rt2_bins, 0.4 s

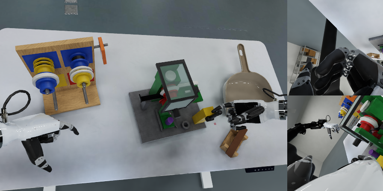R 325 -166 200, -6 100 0, 54 3 -84, 95, tips -35 75 204, -31 183 212, -44 110 161, -64 116 153, -85 122 146. L 246 291 172, -51 -63 -58, 82 -55 -13, 95, tips 36 81 189, 37 203 197, 46 120 151, 68 124 144, 89 128 137. Camera 146 195 762, 39 -19 -90, -7 -98 18

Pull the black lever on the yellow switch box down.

0 105 123 125 128 128 128 0 128 128 128 128 128 128 128 128 128 128 128 128 128 128 128 128 128 128 128 128 128 0 128 128 128 128 128 128 128 128 128 128 128 128 128 128 128
